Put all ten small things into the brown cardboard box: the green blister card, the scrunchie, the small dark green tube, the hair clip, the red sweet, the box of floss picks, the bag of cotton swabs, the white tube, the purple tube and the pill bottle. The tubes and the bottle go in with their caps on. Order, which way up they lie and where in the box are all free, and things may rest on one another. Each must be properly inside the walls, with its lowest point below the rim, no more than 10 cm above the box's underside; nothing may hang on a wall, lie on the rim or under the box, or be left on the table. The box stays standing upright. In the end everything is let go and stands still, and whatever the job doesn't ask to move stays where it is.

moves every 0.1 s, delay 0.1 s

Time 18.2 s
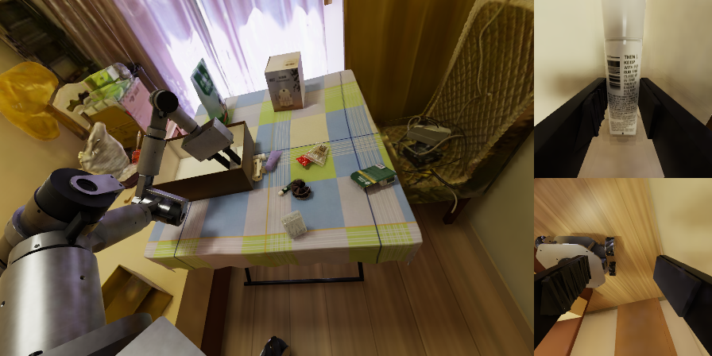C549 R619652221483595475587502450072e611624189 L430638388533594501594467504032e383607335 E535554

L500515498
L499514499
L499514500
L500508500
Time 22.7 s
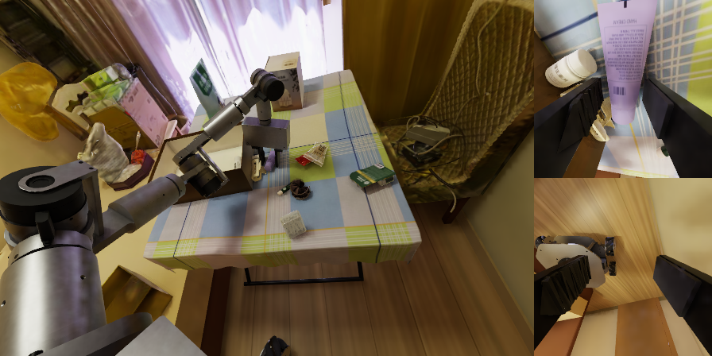C549 R619652221483595475587502450072e611624189 L459647392483598495595515473041e420591354 E535555

L500501500500500500492
L500500500500500500492
L499500500500500500492
L500500500500500500495
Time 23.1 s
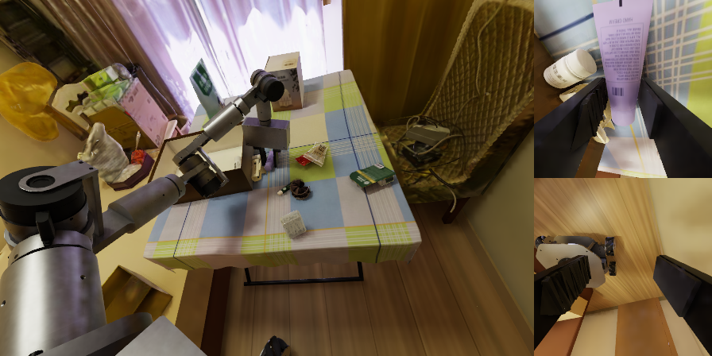C549 R619652221483595475587502450072e611624189 L459647392483598495595515473034e420590354 E535555

L501495500500500500492
L501490501500500500495
L501489501500500500495
L502489501500499500495
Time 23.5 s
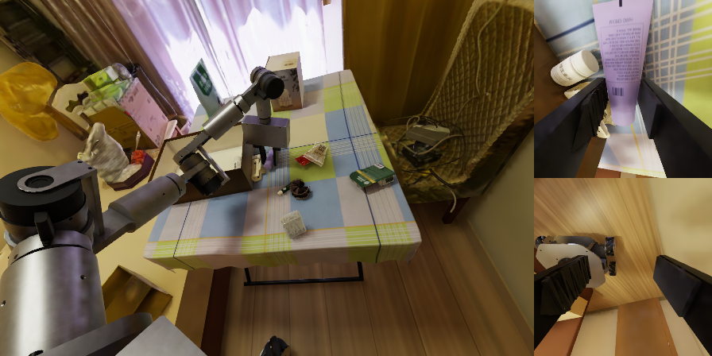C549 R619652221483595475587502450072e611624189 L460644392483598495595515473034e421589354 E535555

L502489501500499500506
L502488501
L503481500500498500500
L503474500500497500500
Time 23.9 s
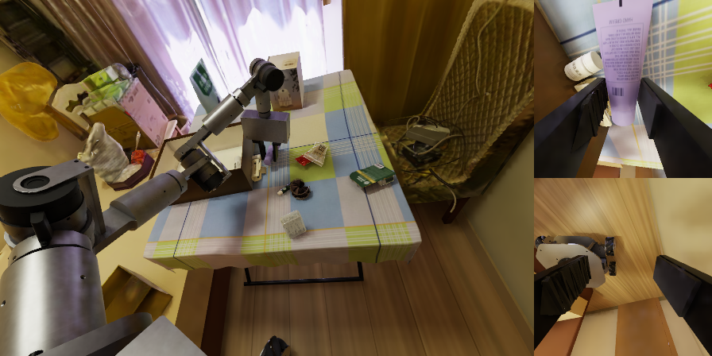C549 R619652221483595475587502450072e611624189 L461638392482598494595516475034e423586356 E535555

L498458500500495499500
L494443500500492499500
L481448501500492499500
L469457500500493500500
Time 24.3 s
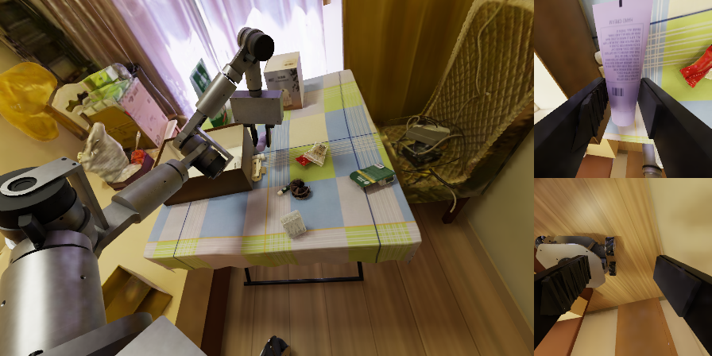C549 R619652221483595475587502450072e611624189 L457617392483598492598515484034e422580359 E535555

L456472498501493500500
L449485498501493499500
L441499496500492500500
L438509494500492500500
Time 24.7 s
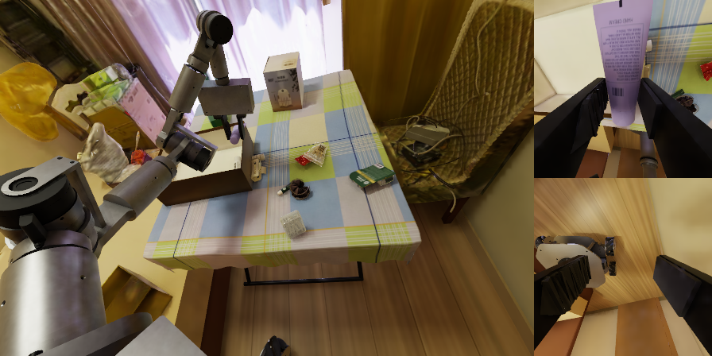C549 R619652221483595475587502450072e611624189 L435610390485598491599515495034e408580359 E535555

L444525489500493501500
L452539484499494501500
L466545482499497501500
L478547481
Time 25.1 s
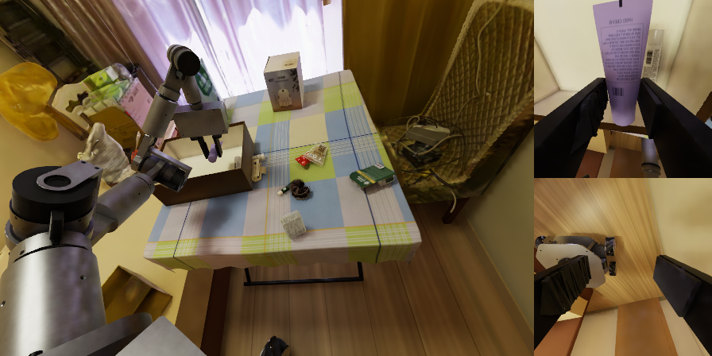C549 R619652221483595475587502450072e611624189 L415624384486598490599515503034e388589352 E535555

L488539484
L494529488
L498524492
L499522495
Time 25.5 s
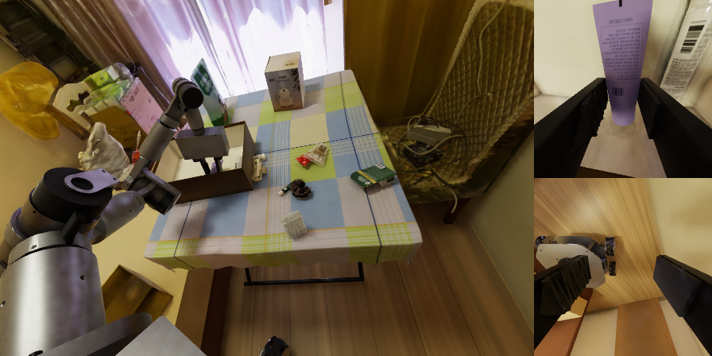C549 R619652221483595475587502450072e611624189 L413638379485598489599515503034e381596344 E535555

L499520497
L499518499
L499510499
L500502499
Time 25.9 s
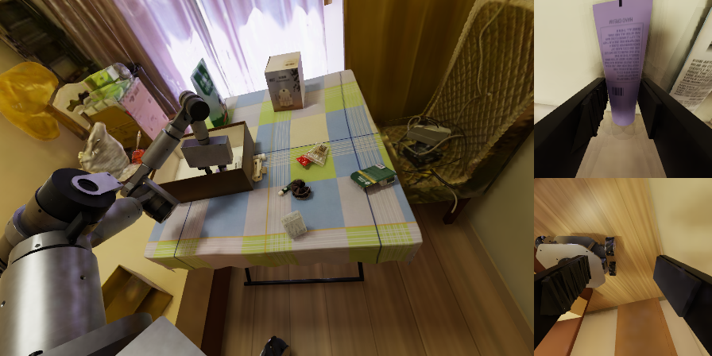C549 R619652221483595475587502450072e611624189 L413645379485598489599515503034e379598341 E535555

hold
hold
L500500500500500500514
L500500500500500500512
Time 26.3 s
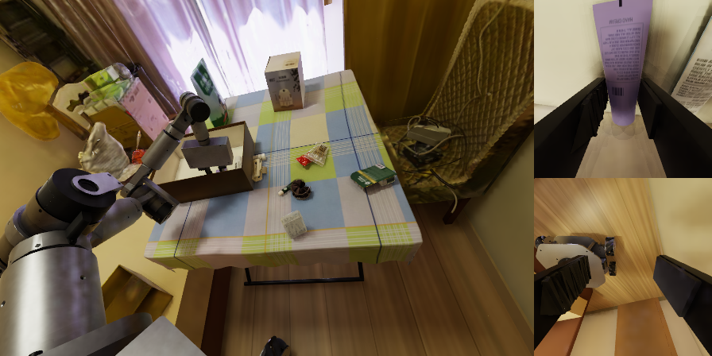C549 R619652221483595475587502450072e611624189 L413645379485598489599515503044e379598341 E535555

hold
L500499500
L500486500
L500474500500501499500
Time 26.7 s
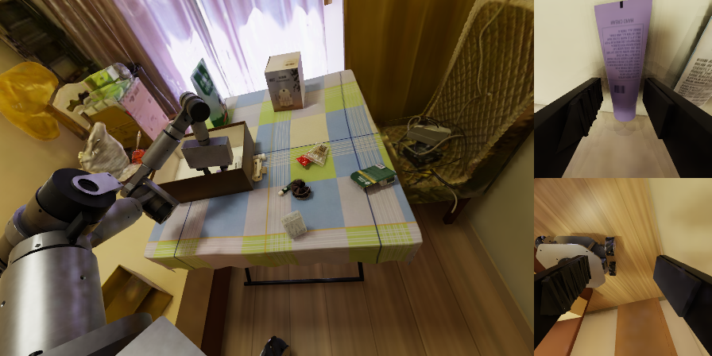C549 R619652221483595475587502450072e611624189 L412643378484598489599516503046e380597342 E535555

L502459502500513498500
L503447502500524497500
L507446504501524496500
L511449504501523496500
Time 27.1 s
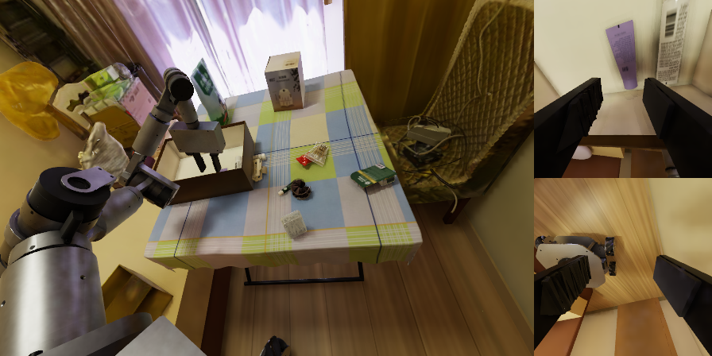C549 R619652221483595475587502450072e611624189 L414622379486599492596512475046e383589349 E535555

L521450505500525496500
L530450506500527496500
L545464508500528496508
L557478509500528496508
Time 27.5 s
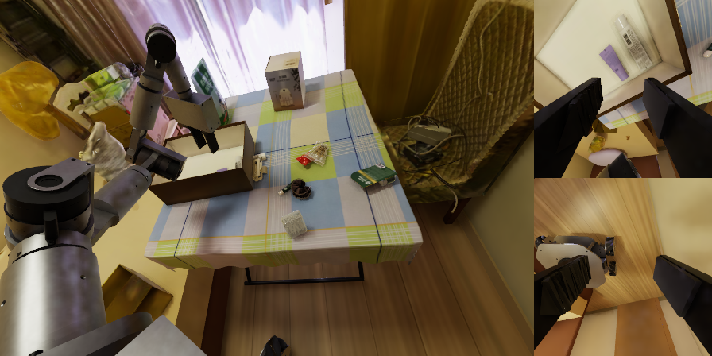C549 R619652221483595475587502450072e611624189 L426603382488599497578507438052e394579358 E535555

L561493508500529496507e537484511
L562504509500529496505e533489506
L545525507500528497500
L531544504500527496500
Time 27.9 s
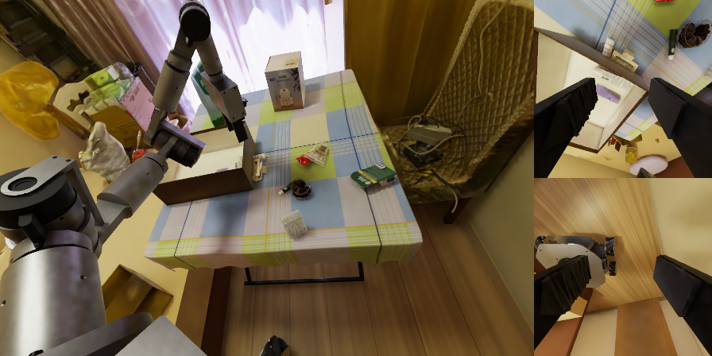C549 R619652221483595475586502450072e611624189 L452606386495600500542502409058e406576361 E535555

L513548501499524498500
L501546499499521499500
L498542498499518498500
L497537498499515499500
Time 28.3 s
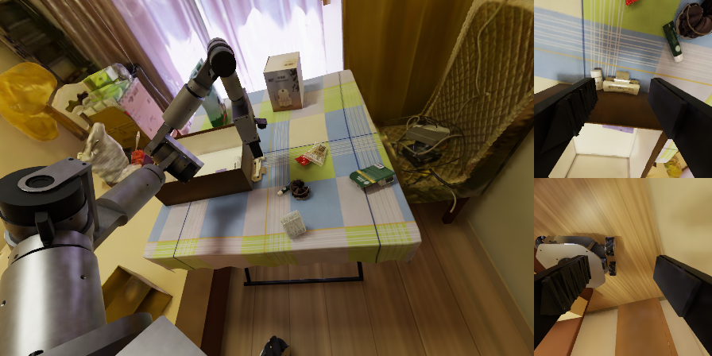C549 R619652221483595475587502450072e611624189 L455626386499600500509500400058e402582358 E535555

L497520499500508500500
L497505500
hold
Le503504499
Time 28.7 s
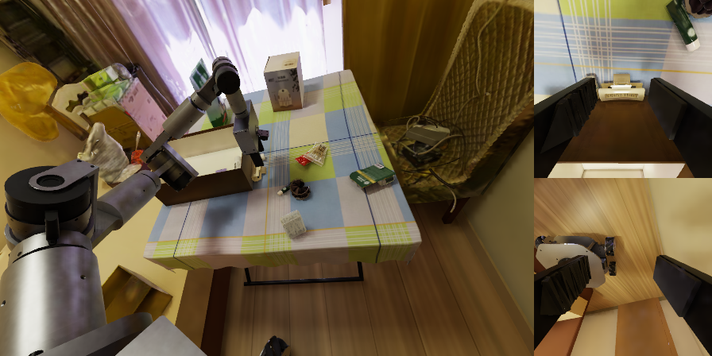C549 R619652221483595475587502450072e611624189 L455631386499600500502500400058e399585356 E535555

Le503504499
hold
hold
hold
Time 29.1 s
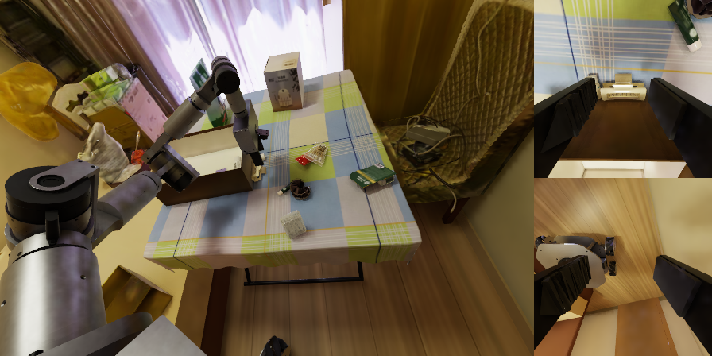C549 R619652221483595475587502450072e611624189 L455631386500600501502501400058e399586356 E535555

L501511499
L502521500
L502524500499499501495
L502524499
L501518499
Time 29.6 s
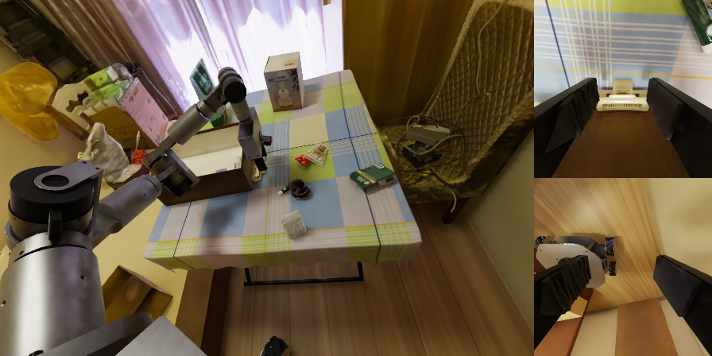C549 R619652221483595475587502450072e611624189 L456640386499600500503500400054e399588354 E535555

L499512499
L499510500
L500511500
L499510500
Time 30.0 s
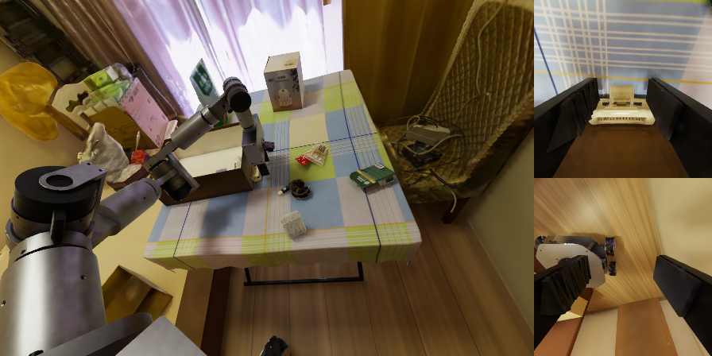C549 R619652221483595475587502450072e611624189 L456645386499600499503500400054e398590353 E535555

L499510499
L498508499
L496505500
L497502500500500500495
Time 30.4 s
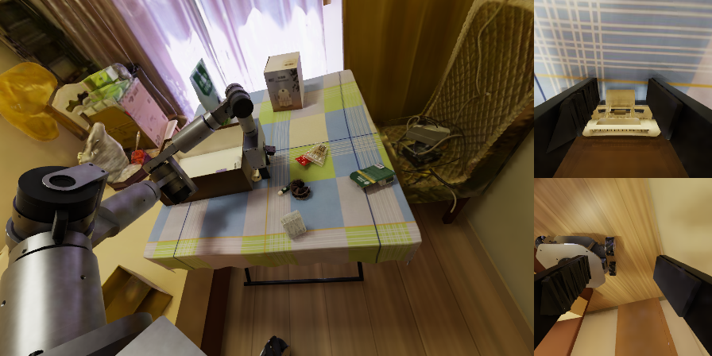C549 R619652221483595475587502450072e611624189 L455649386499600499503499400054e397591352 E535555

L499501500500500500495
L500500500500500500492
L500500500500500500495
L500500500500500500492
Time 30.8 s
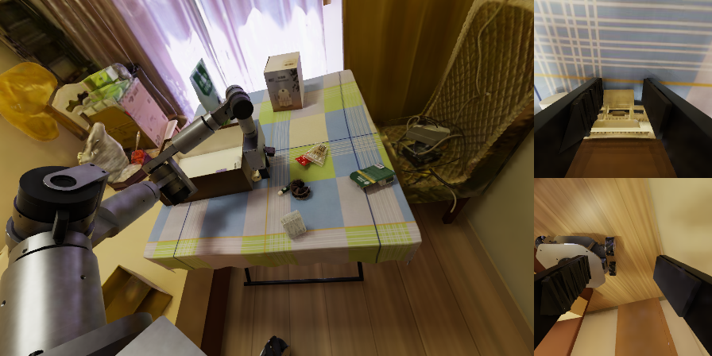C549 R619652221483595475587502450072e611624189 L455649386499600499503499400043e397591352 E535555

L499500500500500500495
L500500500500500500492
L500500500500500500495
L500500500500500500492
